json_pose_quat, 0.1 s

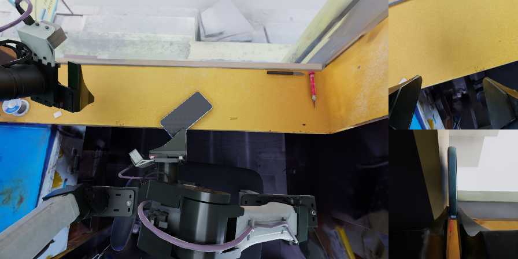R 203 27 13, 100 3 -4, 4 2 100, 9. L 273 287 140, 53 -18 -83, -32 -95 1, 86. Camera 92 -24 557, 22 3 -97, 4 -100 -2
{"right": {"position": [0.203, 0.027, 0.013], "rotation": [0.488, 0.499, 0.522, 0.491], "gripper": 0.009}, "left": {"position": [0.273, 0.287, 0.140], "rotation": [0.051, 0.943, -0.152, 0.291], "gripper": 0.086}}

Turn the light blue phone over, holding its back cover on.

{"right": {"position": [0.203, 0.030, 0.016], "rotation": [0.482, 0.499, 0.523, 0.496], "gripper": 0.000}, "left": {"rotation": [0.052, 0.943, -0.152, 0.291], "gripper": 0.087}}
